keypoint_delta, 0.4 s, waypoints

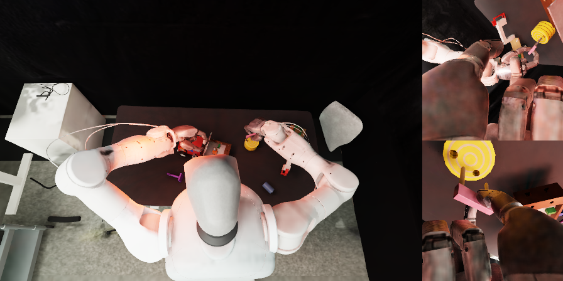R 210 1132 499, -2 100 0, 28 1 -96, 7, tips -46 -85 192, -45 -100 193, -28 -77 96, -8 -81 90, 9 -89 81. L -36 977 381, 61 74 -28, 26 15 95, 18, tips -49 80 193, -49 105 193, -29 79 95, -10 81 92, 9 88 82. Camera 1248, 0 92 38, 100 0 0

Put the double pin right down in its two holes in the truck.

R430469453480499482493500506 L499500500502500505500499496t500500500
